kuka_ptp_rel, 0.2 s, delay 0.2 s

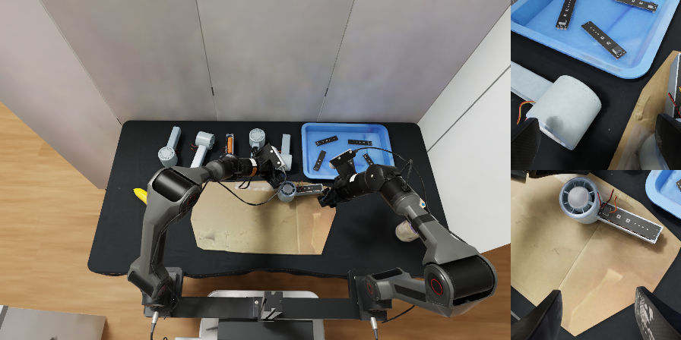R joints 14 76 -48 21 53 -30, 246 -179 172, 17 36 -92, 57 -80 -20, 52. L joints -32 122 -68 73 -26 -52, 387 -45 82, 35 -71 -61, -89 -46 3, 86. Camera -110 30 1013, 46 1 -89, 2 -100 0

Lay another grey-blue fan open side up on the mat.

R: PTP_REL {A1 0.05, A2 -0.38, A3 0.25, A4 0.06, A5 -0.36, A6 -0.02}
R: GRIP(52.3)
L: PTP_REL {A1 -3.85, A2 0.51, A3 -2.59, A4 -6.37, A5 10.62, A6 -0.47}
L: GRIP(86.9)
